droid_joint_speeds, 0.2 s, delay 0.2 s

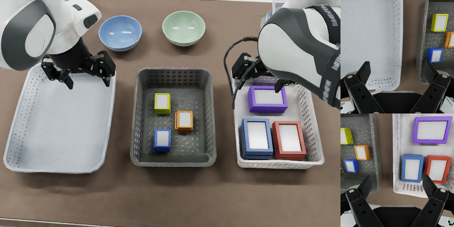R joints 4 -10 18 -124 14 117 13, 455 -164 196, -1 15 -99, 6 -99 -15, 87. L joints -13 -18 -10 -132 -11 118 -17, 437 225 193, 2 -13 -99, 6 -99 13, 87. Camera 11 -2 858, 48 4 -88, 8 -100 -1

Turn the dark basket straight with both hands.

[0.00, 0.00, 0.00, 0.00, 0.00, 0.00, 0.00, 0.00, 0.02, 0.00, -0.01, 0.00, 0.00, 0.00, 0.01, 0.00]
